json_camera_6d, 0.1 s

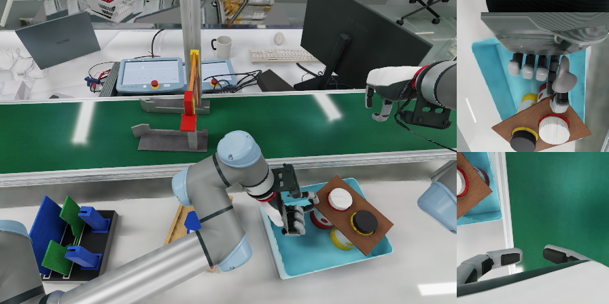R 384 -112 707, -6 55 83, -7 -83 55, 23, tips -26 100 206, -24 140 209, -33 93 138, -54 91 136, -77 93 132. L 242 148 748, 98 -4 21, -14 62 77, 16, tips 4 112 194, 7 146 196, 21 107 130, 41 110 127, 63 116 119. Camera 825, 5 -56 -83
{"right": {"position": [0.384, -0.112, 0.707], "rotation": [-0.996, 0.028, -0.086, -0.070, -0.834, 0.547], "gripper": 0.023, "thumb": [-0.026, 0.100, 0.206], "index": [-0.024, 0.140, 0.209], "middle": [-0.033, 0.093, 0.138], "ring": [-0.054, 0.091, 0.136], "little": [-0.077, 0.093, 0.132]}, "left": {"position": [0.242, 0.148, 0.748], "rotation": [0.161, 0.781, -0.604, -0.140, 0.624, 0.769], "gripper": 0.016, "thumb": [0.004, 0.112, 0.194], "index": [0.007, 0.146, 0.196], "middle": [0.021, 0.107, 0.130], "ring": [0.041, 0.110, 0.127], "little": [0.063, 0.116, 0.119]}}

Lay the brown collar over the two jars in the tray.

{"right": {"position": [0.384, -0.112, 0.707], "rotation": [-0.996, 0.027, -0.085, -0.070, -0.834, 0.547], "gripper": 0.028, "thumb": [-0.026, 0.100, 0.206], "index": [-0.024, 0.140, 0.209], "middle": [-0.033, 0.093, 0.138], "ring": [-0.054, 0.091, 0.136], "little": [-0.077, 0.093, 0.132]}, "left": {"position": [0.228, 0.157, 0.738], "rotation": [0.156, 0.783, -0.602, -0.296, 0.619, 0.728], "gripper": 0.023, "thumb": [0.004, 0.112, 0.194], "index": [0.007, 0.146, 0.196], "middle": [0.021, 0.107, 0.130], "ring": [0.041, 0.110, 0.127], "little": [0.063, 0.116, 0.119]}}
